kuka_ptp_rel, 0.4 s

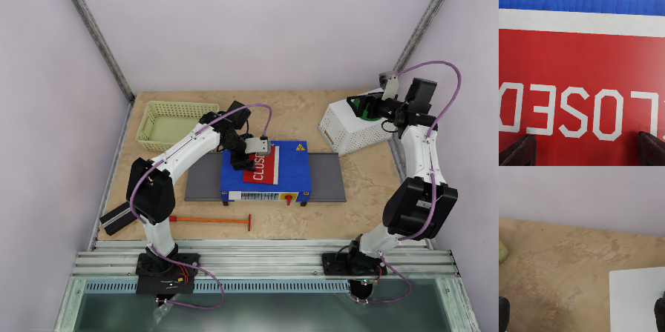R joints -18 91 82 -23 -45 -7, 459 -323 292, 78 50 -39, 41 -87 -28, 88. L joints -34 105 92 -59 22 53, 311 24 154, 4 -47 -88, -100 0 -4, 61. Camera -166 25 949, 50 1 -87, 0 -100 -1

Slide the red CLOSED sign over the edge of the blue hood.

L: PTP_REL {A1 -0.12, A2 -0.09, A3 -0.05, A4 0.13, A5 -0.29, A6 -0.03}
L: GRIP(60.4)
